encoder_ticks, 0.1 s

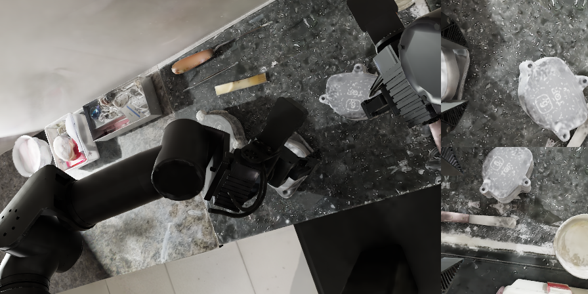R joints 53 -124 -16 -122 -138 24 -34, 290 -296 141, 0 0 -100, 14 -99 0, 103. L joints 117 164 81 -97 111 49 55, 273 -65 59, 11 -16 -98, -81 -58 0, 70. Camera 246 -295 851, 9 45 -89, -31 -83 -46
2648,637,1862,657,478,2320,1665,103,3380,3910,2969,942,3310,2610,2674,70

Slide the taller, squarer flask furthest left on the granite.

2648,637,1862,657,478,2320,1665,103,3376,3890,2961,915,3295,2625,2663,70
